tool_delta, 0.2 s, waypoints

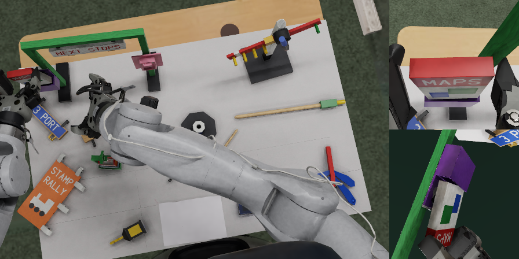R -235 1028 238, -53 74 42, -25 33 -91, 115. L -365 986 285, -2 42 91, 98 -18 11, 59. Camera 1186, 0 99 17, 100 0 0

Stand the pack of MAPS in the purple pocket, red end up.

R500500500500500500501 L500501501501499503476
